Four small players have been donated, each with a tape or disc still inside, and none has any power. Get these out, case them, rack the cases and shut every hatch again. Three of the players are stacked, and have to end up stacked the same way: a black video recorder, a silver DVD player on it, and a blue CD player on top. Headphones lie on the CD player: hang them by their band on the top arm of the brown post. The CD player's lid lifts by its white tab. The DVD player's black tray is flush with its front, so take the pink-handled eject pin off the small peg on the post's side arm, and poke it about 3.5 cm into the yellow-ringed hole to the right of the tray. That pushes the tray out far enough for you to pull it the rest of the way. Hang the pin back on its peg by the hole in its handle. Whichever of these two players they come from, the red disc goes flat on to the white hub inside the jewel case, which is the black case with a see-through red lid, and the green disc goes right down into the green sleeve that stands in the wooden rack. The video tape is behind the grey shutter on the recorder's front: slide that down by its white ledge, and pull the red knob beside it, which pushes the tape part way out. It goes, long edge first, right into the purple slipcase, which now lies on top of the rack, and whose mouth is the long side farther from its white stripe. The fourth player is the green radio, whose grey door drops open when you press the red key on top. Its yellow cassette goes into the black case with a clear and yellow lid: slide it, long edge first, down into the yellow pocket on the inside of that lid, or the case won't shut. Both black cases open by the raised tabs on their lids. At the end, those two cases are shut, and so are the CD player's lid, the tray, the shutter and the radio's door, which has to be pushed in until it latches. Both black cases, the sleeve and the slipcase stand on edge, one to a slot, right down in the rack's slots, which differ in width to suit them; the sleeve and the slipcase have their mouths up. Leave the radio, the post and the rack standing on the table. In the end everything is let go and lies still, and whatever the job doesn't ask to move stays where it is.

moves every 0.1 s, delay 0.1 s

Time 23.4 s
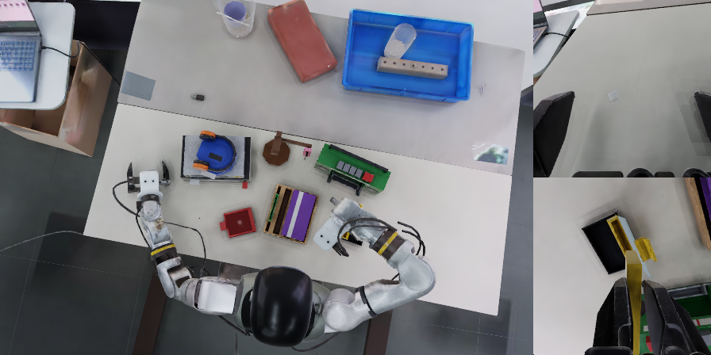C580 R550798274519598494424518563010e575741247 L413826321480537591596524512081e441803237

R504520492487483497500
R502520495489485498500
R501515498492489499500
R500512499494492500500e490497511
R499511500496494500500e489495509
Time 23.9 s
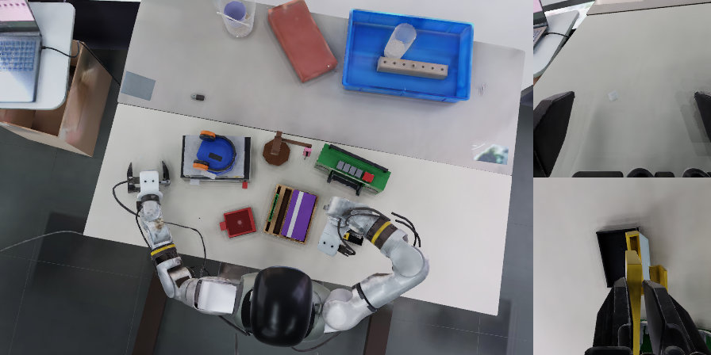C580 R550805272525596485413529539010e571742252 L413826321480537591596524512081e441803237

R500510499496496499500
R500510498496497500500
R499509499496497500500
R499509500496497500500
R499508500497497500500
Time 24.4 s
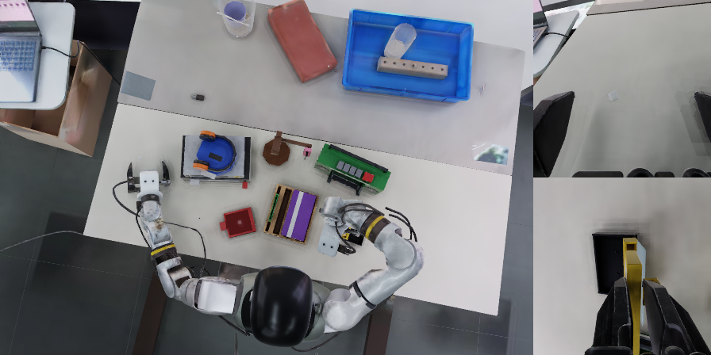C580 R550809271527595482410531530010e568742255 L413826321480537591596524512081e441803237

R500505500e493496505
R501502500e494495503
R502501500
R501502500
hold
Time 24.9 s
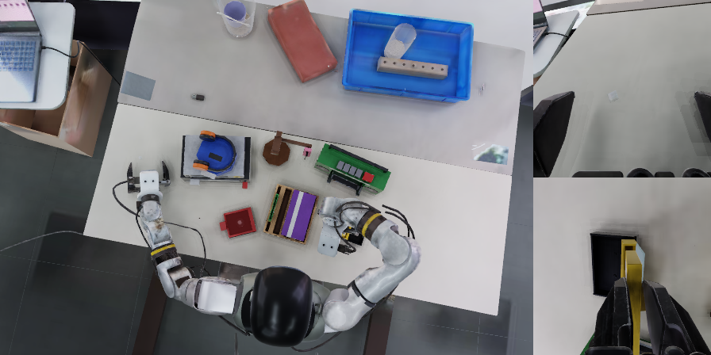C580 R550810271528594482409532528010e567741257 L413826321480537591596524512081e441803237

hold
hold
hold
hold
hold
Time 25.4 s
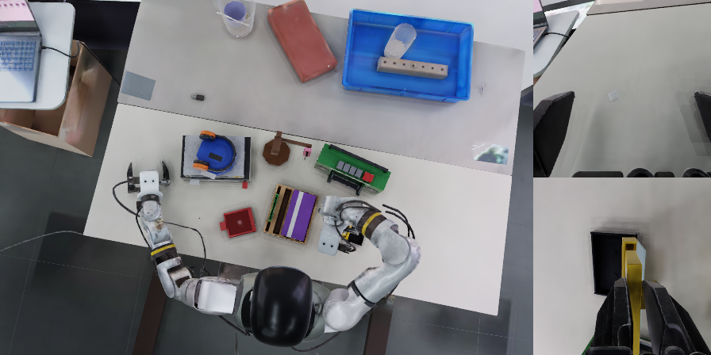C580 R550810272528594482410532529010e567741257 L413826321480537591596524512081e441803237

hold
hold
R499502500
R499505500
R500507500
R501508501
